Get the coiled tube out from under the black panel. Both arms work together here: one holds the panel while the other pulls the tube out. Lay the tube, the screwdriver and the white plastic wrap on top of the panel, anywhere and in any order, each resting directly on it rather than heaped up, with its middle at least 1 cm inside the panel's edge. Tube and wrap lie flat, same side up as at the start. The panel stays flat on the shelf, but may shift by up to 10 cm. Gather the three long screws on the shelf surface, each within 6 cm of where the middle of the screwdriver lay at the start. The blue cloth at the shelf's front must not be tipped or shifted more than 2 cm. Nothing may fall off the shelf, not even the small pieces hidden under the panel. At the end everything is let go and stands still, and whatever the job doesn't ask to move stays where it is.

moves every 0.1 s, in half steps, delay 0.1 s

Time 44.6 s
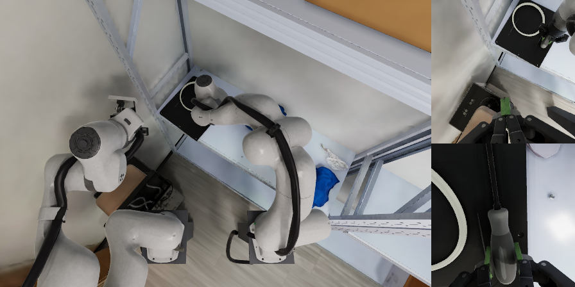C570 R494785395501600501580500440035e552656312 L433693336499589546600501501000e431651186

R503500504502500500517
R503500504502500498517
R504500501500500498510
R504500501
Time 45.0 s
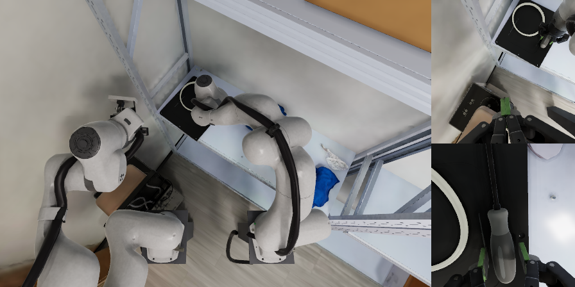C570 R495785395501600502580500440051e552656312 L433693336499589546600501501000e431651186

hold
hold
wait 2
R502472500
R502446500
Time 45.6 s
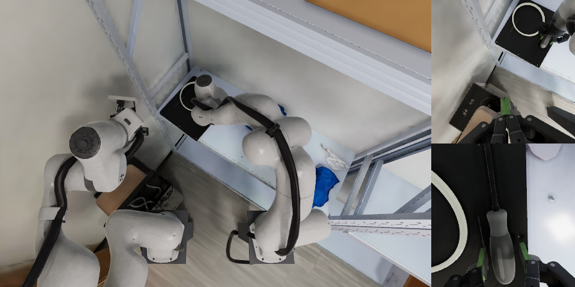C570 R495785395501600502580500440052e552655311 L433693336499589546600501501000e431651186

R536416483500492500500
R567410467498482500500
R603428452498474502460
R609444449498468502460
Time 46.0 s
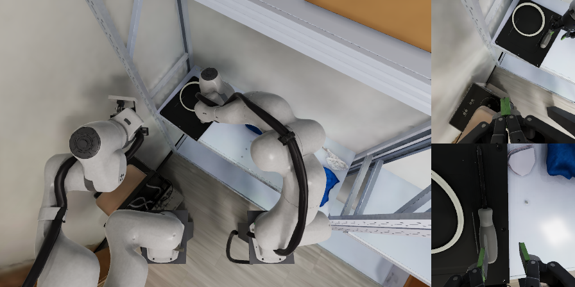C570 R504769392502600502585499448050e557645303 L433693336499589546600501501000e431651186

R614476444500466502460
R616492446500466502461
R620502445500464502471
R618500447498464502480
